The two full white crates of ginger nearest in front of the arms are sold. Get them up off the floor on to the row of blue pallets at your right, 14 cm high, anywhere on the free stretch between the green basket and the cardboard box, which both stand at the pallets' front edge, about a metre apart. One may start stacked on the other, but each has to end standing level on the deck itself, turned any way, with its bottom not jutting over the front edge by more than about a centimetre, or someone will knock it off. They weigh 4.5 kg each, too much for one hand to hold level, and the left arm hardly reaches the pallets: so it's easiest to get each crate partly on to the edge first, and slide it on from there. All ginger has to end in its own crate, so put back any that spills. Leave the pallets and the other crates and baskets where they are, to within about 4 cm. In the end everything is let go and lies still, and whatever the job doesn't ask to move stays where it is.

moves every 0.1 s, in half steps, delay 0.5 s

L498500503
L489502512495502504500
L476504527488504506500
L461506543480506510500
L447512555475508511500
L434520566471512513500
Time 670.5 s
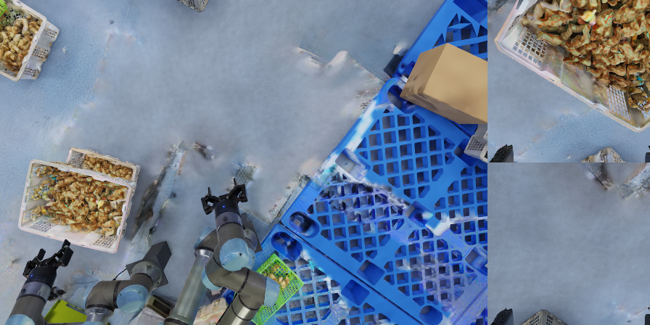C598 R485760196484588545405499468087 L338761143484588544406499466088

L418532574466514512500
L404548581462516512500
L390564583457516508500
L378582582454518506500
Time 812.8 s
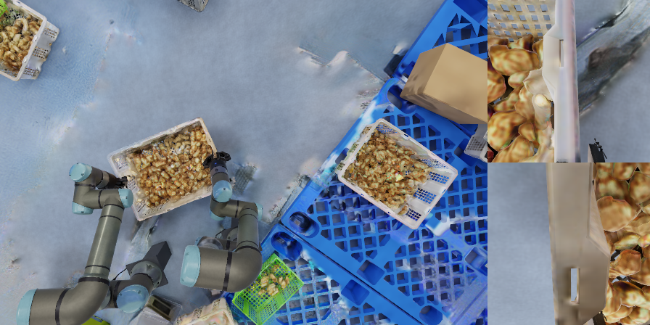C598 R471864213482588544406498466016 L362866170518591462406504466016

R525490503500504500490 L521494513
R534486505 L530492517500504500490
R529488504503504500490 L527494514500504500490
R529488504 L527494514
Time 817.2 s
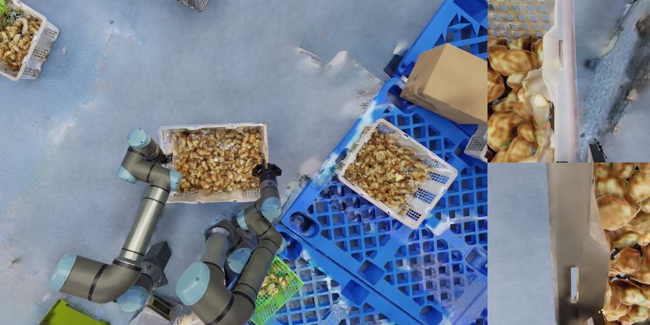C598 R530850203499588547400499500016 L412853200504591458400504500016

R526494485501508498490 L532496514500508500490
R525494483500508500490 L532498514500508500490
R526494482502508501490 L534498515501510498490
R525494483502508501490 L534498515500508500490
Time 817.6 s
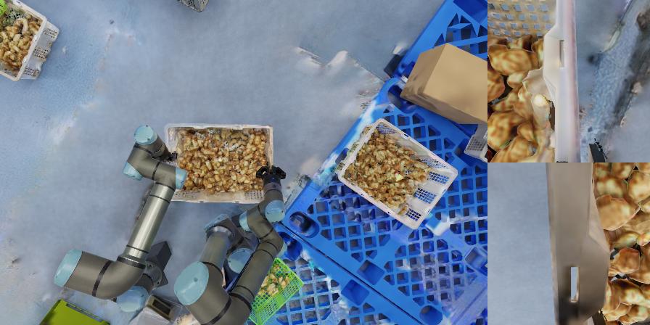C598 R535849200501588547400498505016 L417852203502591458400504504016

R525494483503508500490 L535496513500508500490
R523494485500508500490 L532498514500508500490
R523496482500506500490 L533498512498510499490
R523496482500508500490 L533498512500510500490
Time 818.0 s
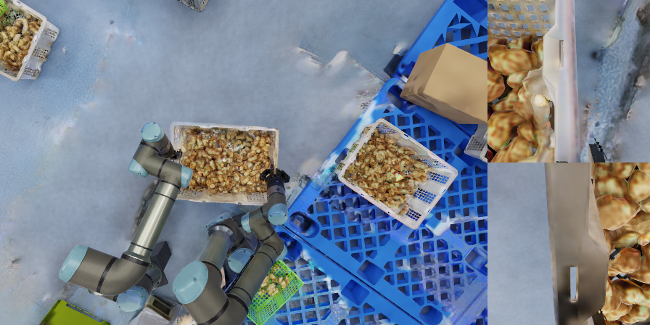C598 R540848197504588547401499510016 L422852205500591458401505509016

R524494481503508500490 L536498512500510500490
R521494481503508500490 L535500513500508500490
R521496481502508501490 L536500512498508499490
R520496483500506500490 L535498510498508499490
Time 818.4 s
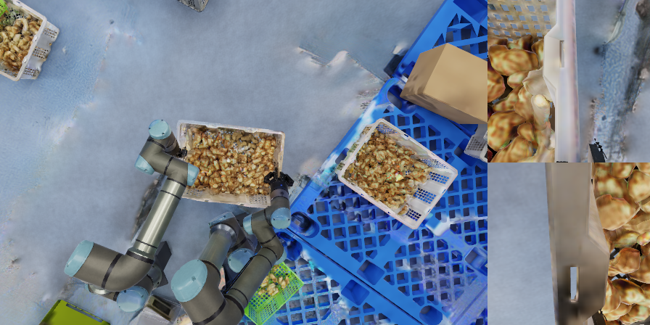C598 R544848194506588547401499515016 L427851208498591458401505513016

R521498481500508500490 L533498509501510498490
R523496479501508498490 L536498509501510498490
R521498478502508501490 L537500510501510498490
R521496478502508501490 L537500510500508500490
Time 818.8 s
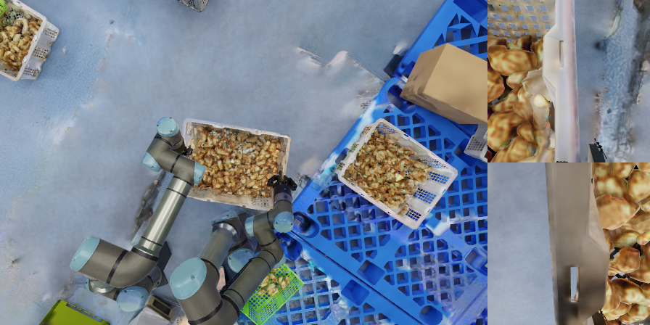C598 R549847190509588547402499520016 L433851210496590458402505520016

R520498480502508501490 L537500510500508500490
R520498480501508498490 L536500509500508500490
R518498479501506498490 L535500506498510499490
R518498479500506500490 L535500506500510500490
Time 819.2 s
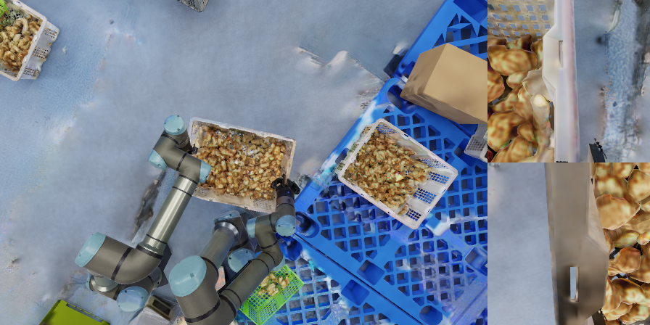C598 R553847186511588546403499526016 L438851212494591458403505525016

R519498477502508501490 L538500506500510500490
R518500479502508501490 L537502507500508500490
R517498480503508500490 L534502505498508499490
R513498485 L529502504498506499490
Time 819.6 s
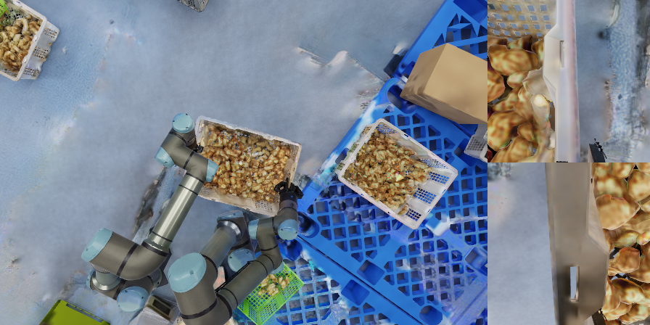C598 R557847181514588545405499531016 L444851214492591458405505530016

R512498487502504501490 L526500502500506500490
R511498488500504500490 L526500502500506500490
R511498488 L524500501
R510498490501504498490 L524502501500506497490
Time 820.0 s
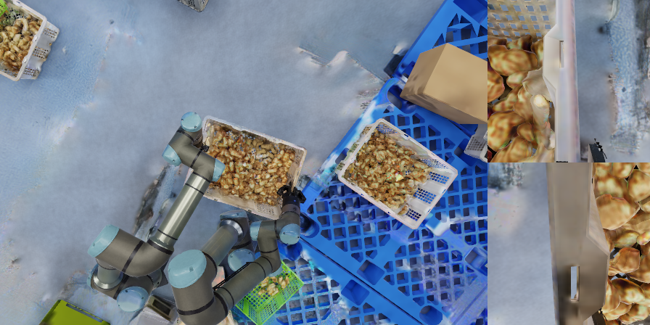C598 R560847177516588545406499535016 L449851215490591459406505534016

R508500489502504501490 L523502499
R506500492 L519500501
R506498492502504501490 L520500500500502500490
R506498495 L518500499
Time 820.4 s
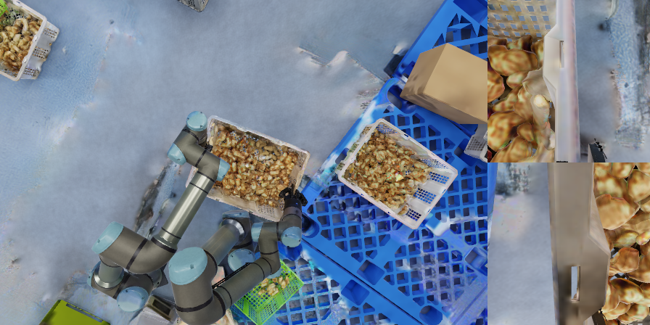C598 R563847174517588544408499538016 L453851216488590459408505538016

R506498495 L517500500500504500490
R505500496501502498490 L516500499
R502498497 L516500499
R502498497 L514500498500502500490
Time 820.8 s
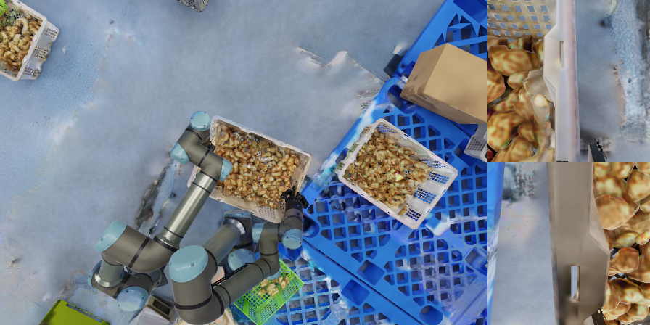C598 R565847171518588544409499541016 L456851216488591459408505540016

R502498497 L514500498
R501500498 L513500499
R501500498502502501490 L511500498500504500490
R501498498 L513500499
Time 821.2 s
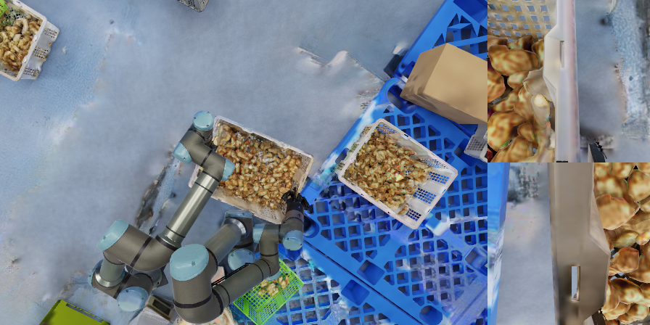C598 R566847170519588544409499542016 L458851217487591460409505541016

R501498498 L511500498
R501498498 L513500499
R503500500 L512500497
R503498500 L514500498
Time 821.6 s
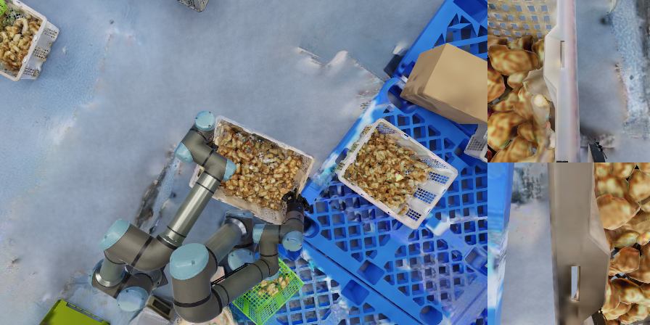C598 R567847169520588543410500543016 L459852217486591460409505542016

R503498500502502501490 L512500497498502499490
R504498498 L514500498
L514500498
L511500498
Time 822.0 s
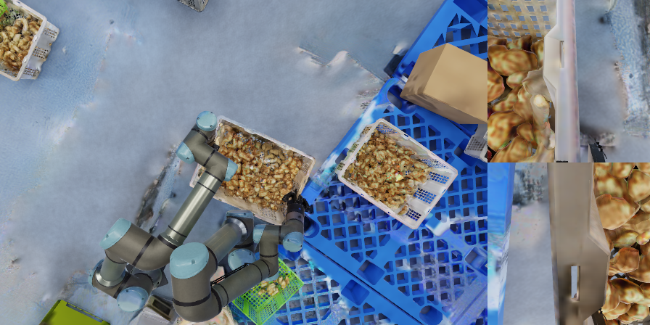C598 R567848168520588543410499544016 L460852217486591460410505543016

L508500499
L507500498
L507500498
L507500498
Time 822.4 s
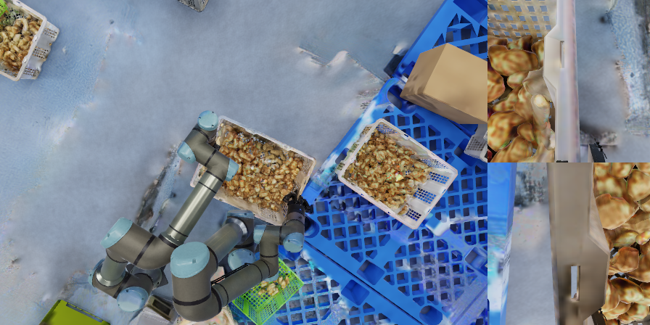C598 R568848167520588543411499545016 L461852217485590460410505544016

L507500498
L507500498
L507500498
R500498500 L510500497501502498490
R502498497501502498490 L514500498
R506498492 L520500497501504498490
R510500490501504498490 L523496499500506500490
R513500482500504500490 L531500498498508499490
R515502479502506501490 L533504499498508499490
R511500485 L527502497
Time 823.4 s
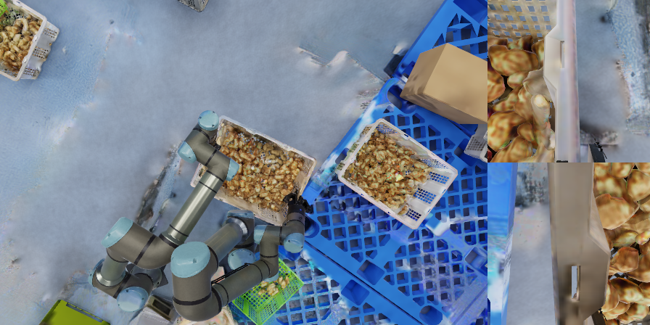C598 R568848167520588543411499545015 L461852217485590460410505544016

R513500485502506501490 L527502497500504500490
R513500482500506500490 L528502498500506500490
R514500481500506500490 L531502498500506500490
R514500481501504498490 L530504497500506500490
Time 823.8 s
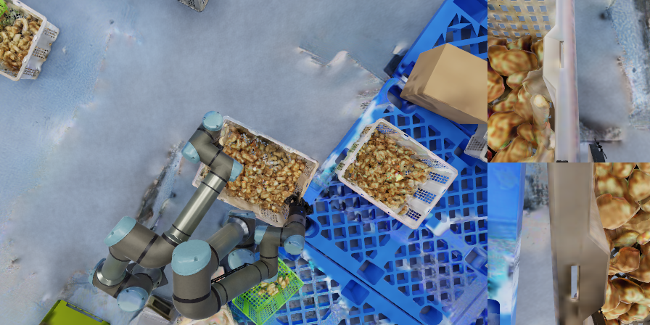C598 R570848164522588542412499547016 L465852217484590460412505547016

R514502481503504500490 L530504497500506500490
R519502474503506500490 L535504496500508500490
R518502476500506500490 L534504495500508500490
R518502476500506500490 L534504495500508500490
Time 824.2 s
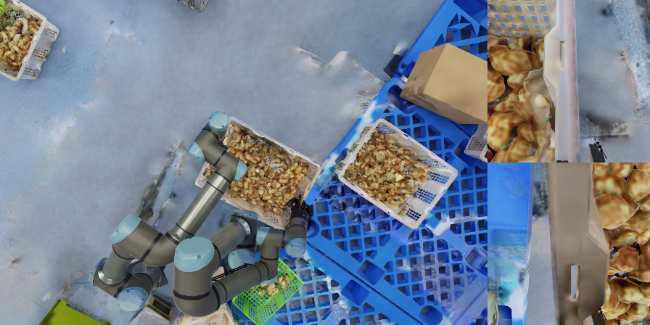C598 R572848161523588542414499550016 L468852217483591461413505549016

R519502474500506500490 L535506493500506500490
R517500477 L532504494
R515502479501506498490 L528504493500506500490
R515502479501506498490 L529504494500506500490
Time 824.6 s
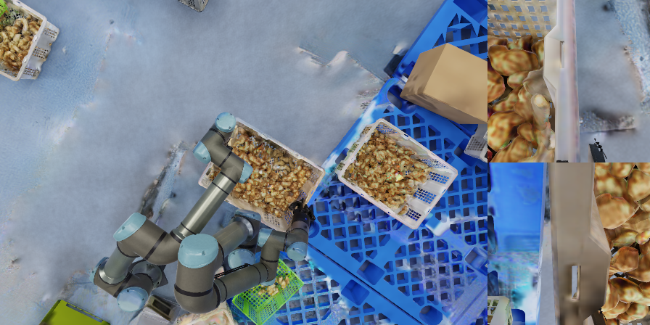C598 R575849156525588541415499553015 L474853217482590462415505553016

R519502474501508498490 L534504490500508500490
R519502474 L534504490500506500490
R515502483 L525504493
R515502483500502500490 L526504492498504499490
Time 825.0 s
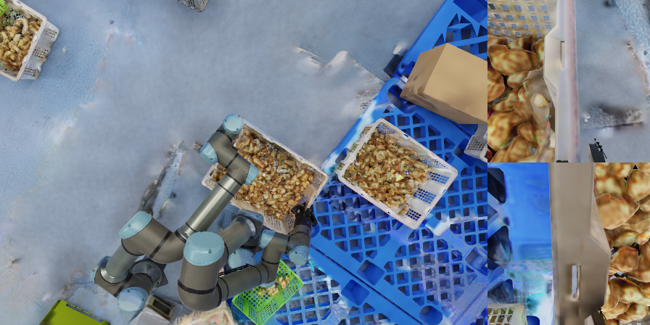C598 R578850151526588540417499556015 L479854216480590462417505556016

R516502482500504500490 L526504492498504499490
R520502473500506500490 L535504486498506499490
R520502473501506498490 L535506486500506500490
R521500475 L534506488
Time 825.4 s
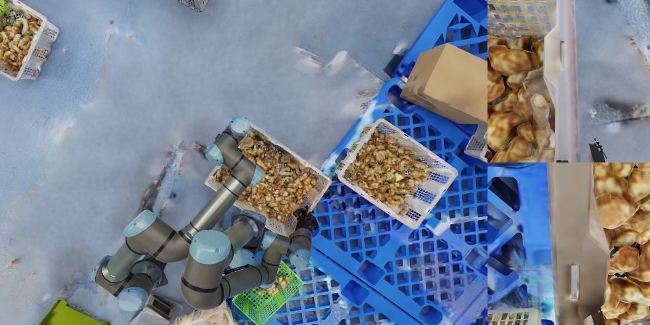C598 R581850147528588539420499560016 L484855215479591463420505559016

R519502477501504498490 L534506488500506500490
R519504477500504500490 L532506486
R521504475 L533506485500506500490
R522502474501504498490 L533506482
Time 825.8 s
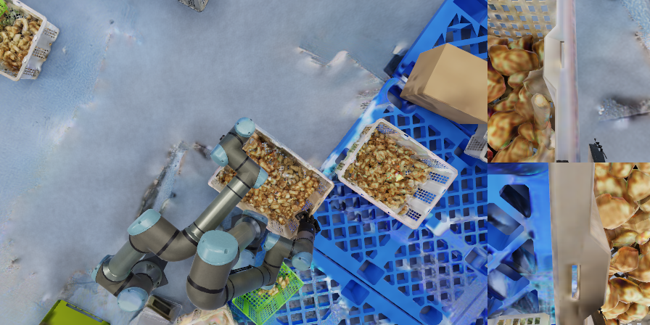C598 R583851143528588538421499562015 L489856213478590463421506561016

R520502473501504498490 L533506482500506500490
R519502477 L529504484
R518506479500504500490 L529506484
R519506477 L529508484500504500490
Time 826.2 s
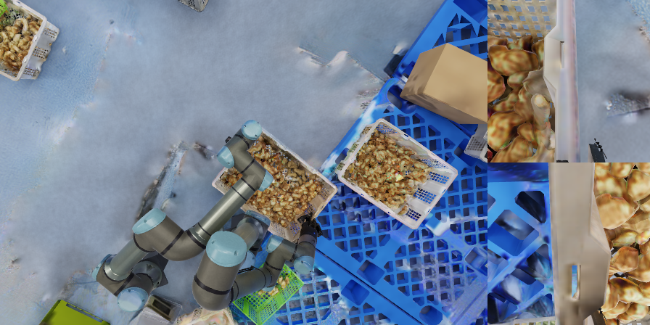C598 R587852138530588537423499564015 L494857212477590464423506564016

R521508475 L531510481
R521506475501502498490 L533510482
R522506477 L531510481500502500490
R516504482501504498490 L525508486
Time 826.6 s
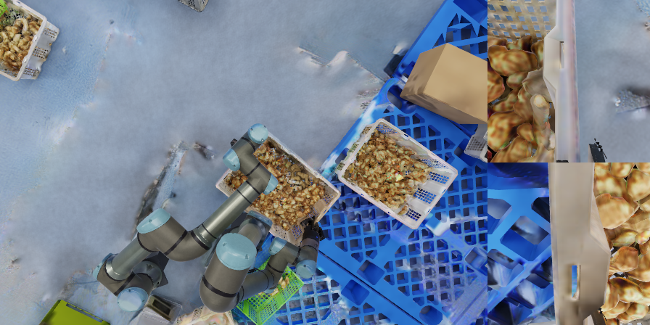C598 R590853133531588536425499566015 L499858209476590465425505566016

R517506483 L525508483498504499490
R517508483 L525510483
R522510477 L528512478
R522510477500502500490 L528512478
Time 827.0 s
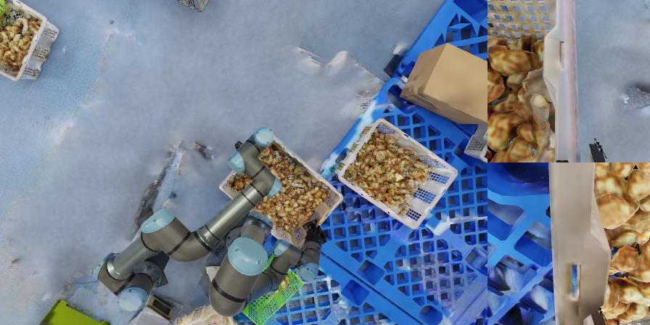C598 R593855129532588536426499567015 L504859206475590465426505567016

R516506482 L522508484
R516506482 L520510483
R517508483 L521512481500502500490
R523510479 L527514477
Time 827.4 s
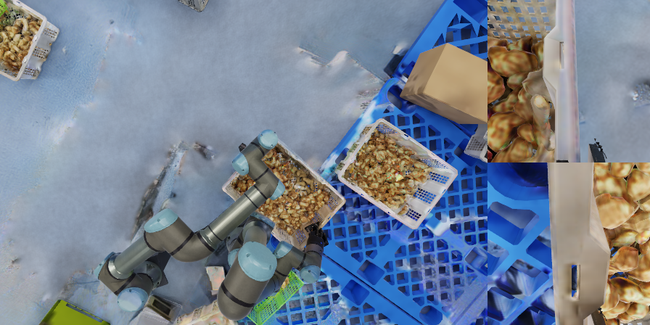C598 R596856125532588535427499568015 L508861203475590465427506568016

R517508483 L521512481
R516508485 L519510481
R515508486 L517510483
R516508485 L520510483
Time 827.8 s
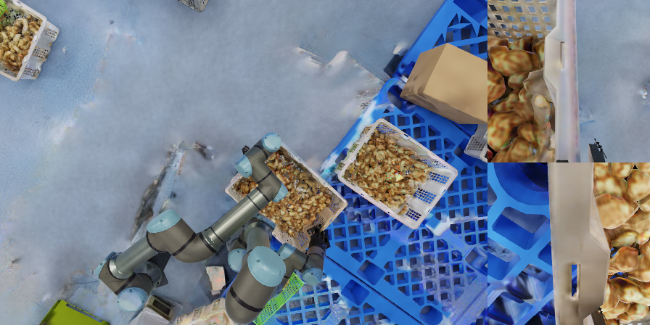C598 R599858122532588535428499569015 L511863201475590465427506568016

R514504488 L516508485
R514504488 L515510486
R513504489 L515508486
R513506489 L514506488
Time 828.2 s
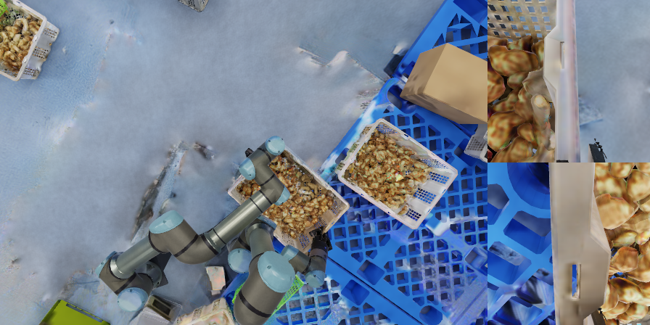C598 R602860118532588535427499569015 L515865198475590466428506569016

R511504491 L512506487
R509502494 L510506490
R509500494 L510504490
R509502494 L509502492
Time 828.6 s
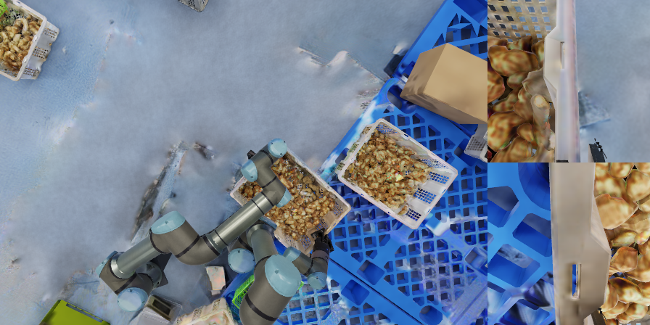C598 R604861116532588535427499569015 L517866195475590465428506569016

R509502494 L510504490
R508502493 L509504492
R506502495 L508502493
R506502495 L509502492
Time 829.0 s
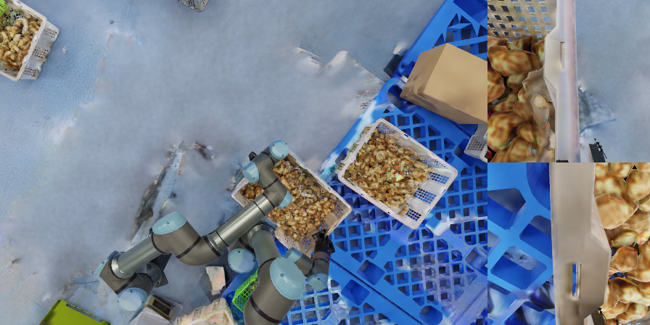C598 R606862114532588535427499569015 L518868194475590465427506569016

R507500498 L506502495
R506498499 L506502495
R503498500 L505502496
R503498500 L504504498
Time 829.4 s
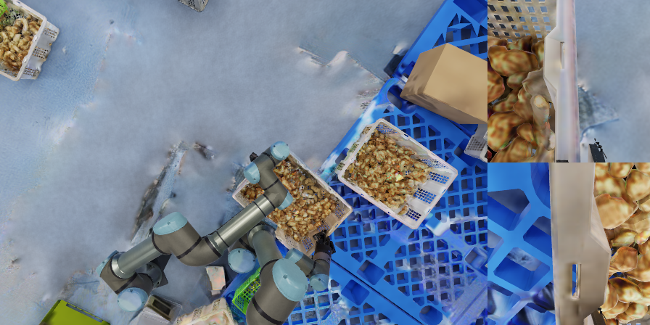C598 R607863113532588535428499569015 L520868193475590465428506569016

L504504498
R503498500500502497490 L504506498498502499490
L502506497
L502506497
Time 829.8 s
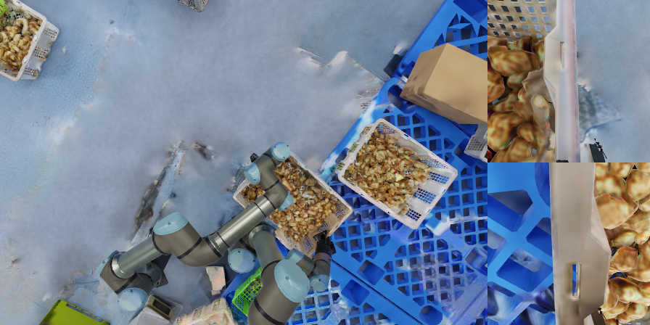C598 R607864112532588535427499569015 L520869192475590465428506569016

L501504498
L503504500500500497490
L503504500
R502498501500500497490 L501506498
R502498501
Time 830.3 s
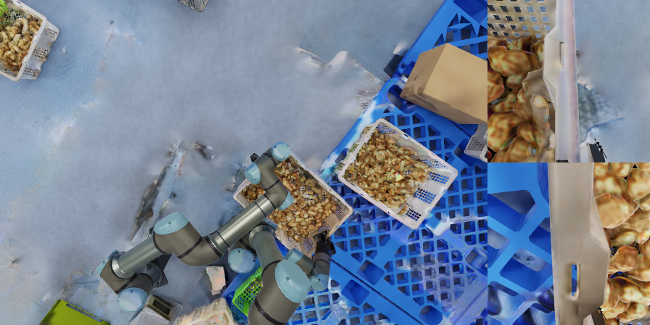C598 R607863112533588534428500569016 L520870192475590465428507569016

hold
L503494500
L503494500
L503494500
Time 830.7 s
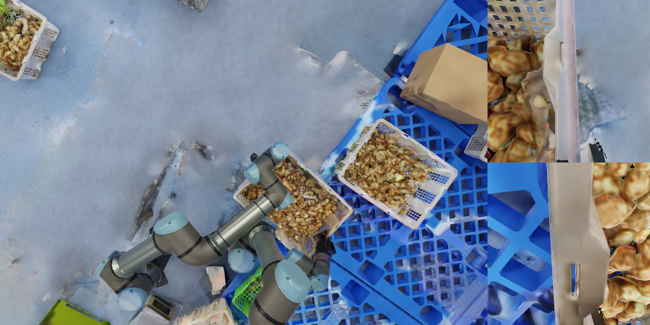C598 R607863112533588534428501569015 L520872191475590465428508569016

L504494501
L504492501
L503492500
L501496498
hold
L503494500
L502494501
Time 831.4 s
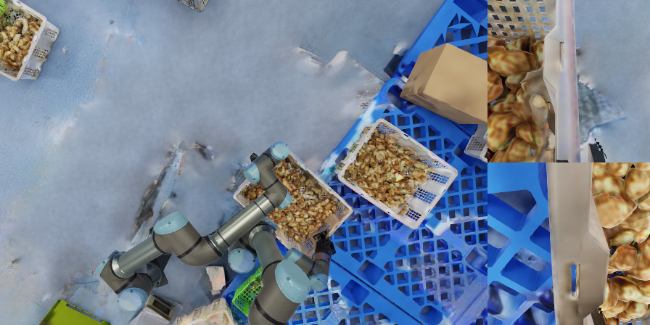C598 R607863112534588533428501570015 L520872191476590465428508569016

L503496500
L503498500
L503500500498500499490
L503502500
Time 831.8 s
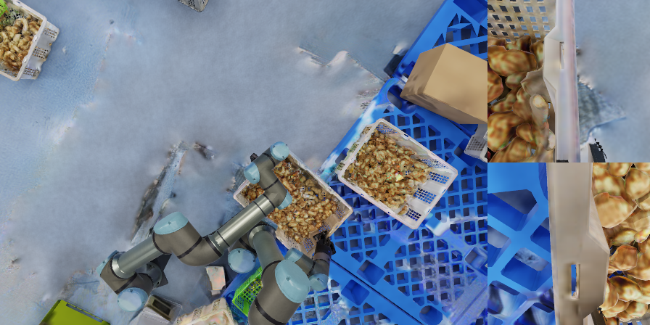C598 R607863112534588533428501570015 L520872191476590465428508569016

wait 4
L503502500
L503504500
L503506500500500497490
L501506498
hold
L502494501
L502492501
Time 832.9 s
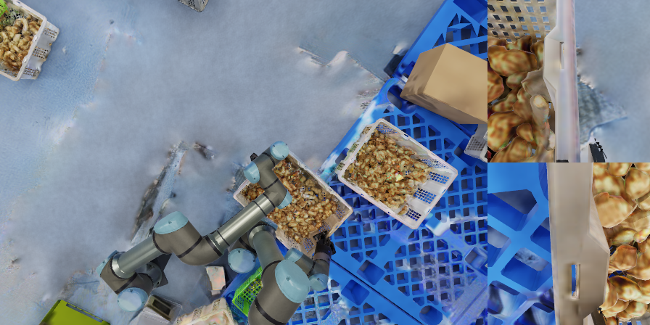C598 R607863112534588533428501570015 L521872191476590464428508569016

L502492501
L502492501
L502494501
L502494501
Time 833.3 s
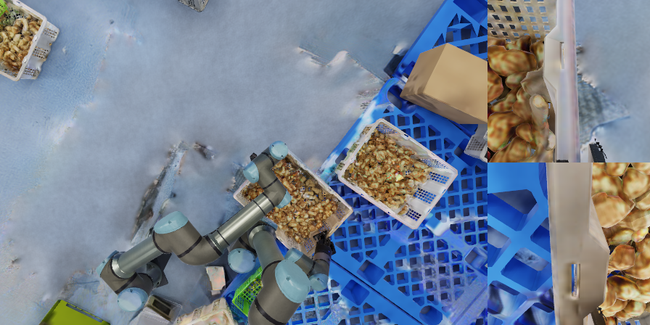C598 R607863112534588533428501570016 L521874191477590463428509569016

L502494501
L502496501
L502498501498500499490
L502498501
L503500500
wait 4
L501504498
L503506500
L503508500498500499490
L501506498
hold
hold
hold
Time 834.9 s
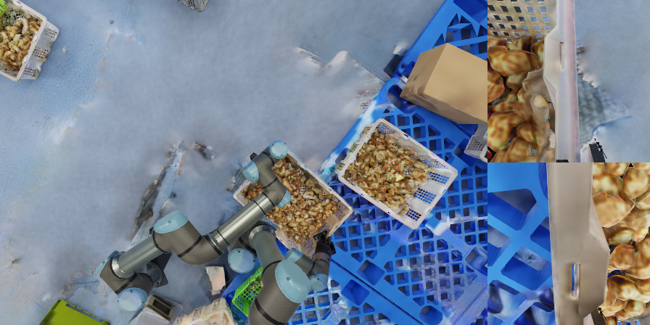C598 R607863112534588534428501569015 L521874191477590463428510569016

hold
L502500501
L502502501
L503504500500500497490
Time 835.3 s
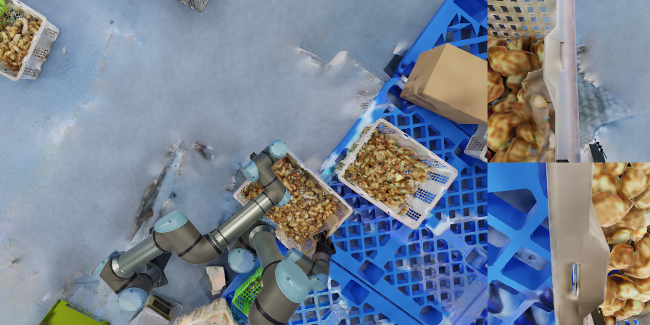C598 R607863112534588534428501569016 L521875191478590462428511569016

L501506498
L501504498
L502496501
L502494501
L502494501
L502494501
L502494501
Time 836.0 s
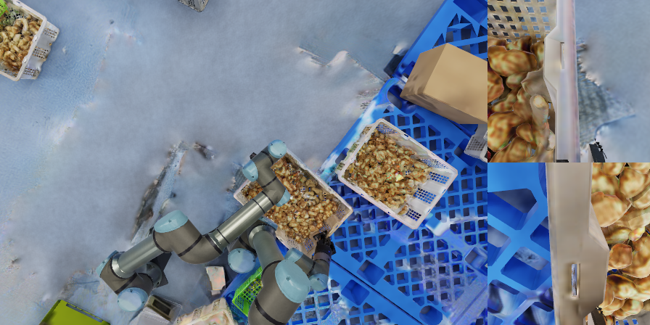C598 R608863112534588534428501569016 L521877191478590462428512568016

L502494501
L502494501
L502496501
L502498501
L502500501498500499490
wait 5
L500504500
L500506500
L501508498498500499490
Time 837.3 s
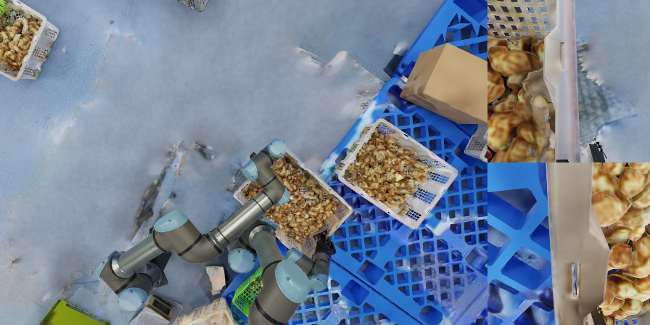C598 R608863112534588534428501569016 L521877191479590461428513568016

L501508498
L500506500
hold
hold
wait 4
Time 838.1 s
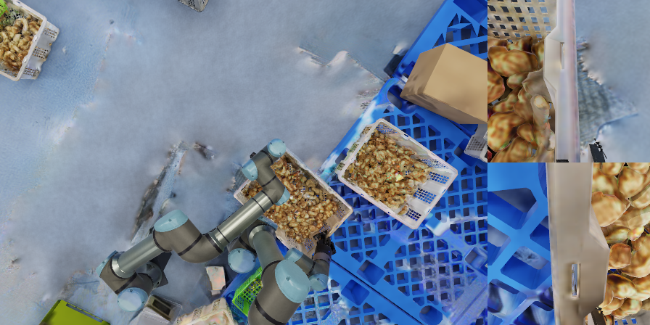C598 R608863112534588534428501569016 L521877191479590461428513568016

hold
L500502500500500500533
L500502500500500500533
L500502500500500500533
L500504500500500500523
L500504500500500500511
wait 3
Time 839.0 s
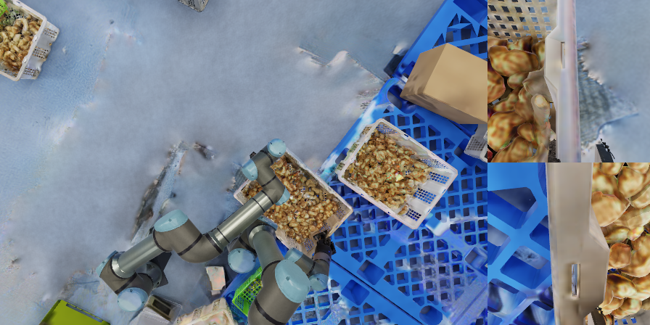C598 R608863113534587534428501569016 L521877191480590461428513568031

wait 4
L500492500
L500486500
L500474500
L502462501
R501502498 L502464501
R502502497 L502466501
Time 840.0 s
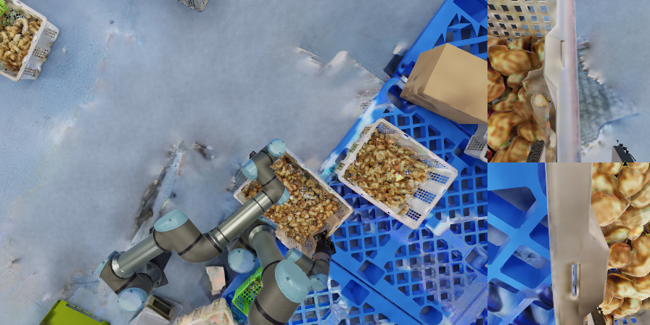C598 R608863113535587534428501569016 L521878191480590461428513568049

R504500495 L503466502
R504500495 L503468502
R504500495 L500468503
R506500492 L498466503
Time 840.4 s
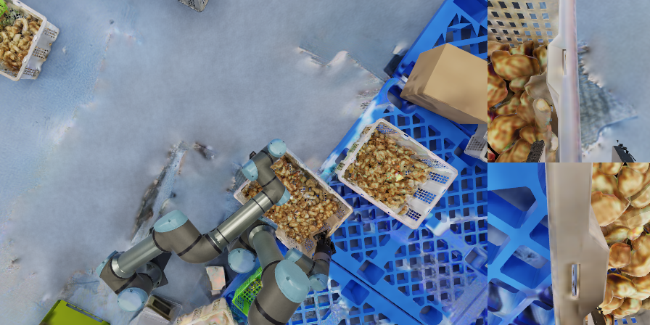C598 R608863113535587534428501569016 L521875191479589460428513568049

R509498492 L495460506
R510498490 L491460508
R510496490 L486464512
R508498489497500498490 L483466513
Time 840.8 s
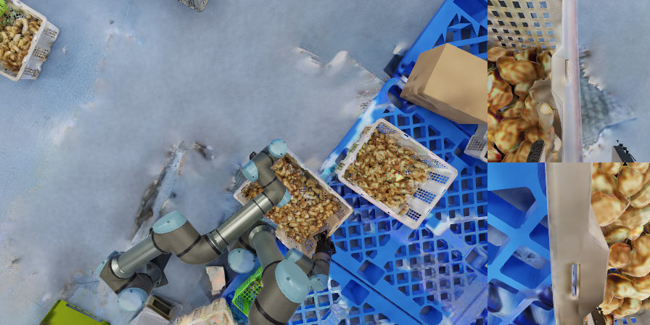C598 R608863113534587534428501569016 L521870191479589460428513568049

R507498490 L486478509
R508498489 L485476511
R507498490 L481478513
R507498490 L483478513
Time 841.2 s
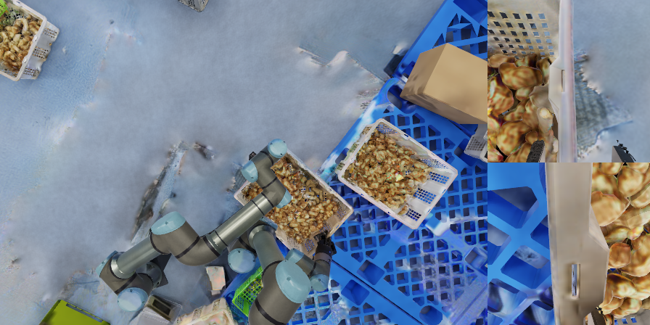C598 R608863112534587535428501569016 L520865191479589460428513568049

R508496489 L485480511
R511496488 L482480511
R510496490 L485482511
R510496490497500498490 L483482513
